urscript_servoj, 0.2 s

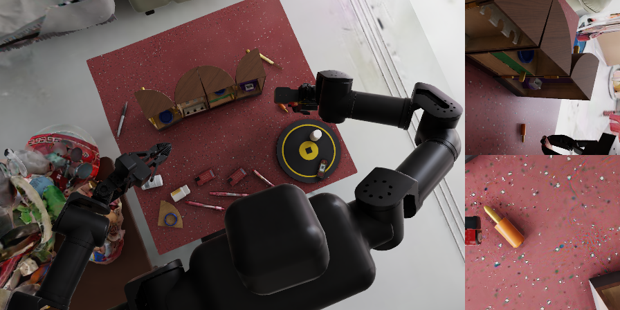R joints -46 -64 74 -114 -24 60 28, 380 -304 70, 16 8 -98, 92 -39 11, 19. L joints 4 81 -24 -122 48 4 -27, 369 160 256, 32 -82 -47, -93 -37 0, 0. Camera 138 42 1349, 12 -5 -99, -38 -92 0
servoj([-0.7991, -1.1158, 1.2974, -1.9949, -0.4224, 1.0498, 0.4823]) # right
rq_move(203) # right
servoj([0.0700, 1.4066, -0.4241, -2.1317, 0.8437, 0.0614, -0.4729]) # left
rq_move(255) # left

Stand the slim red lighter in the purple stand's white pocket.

servoj([-0.6633, -1.1591, 1.1604, -2.0461, -0.5854, 0.9925, 0.2427]) # right
rq_move(248) # right
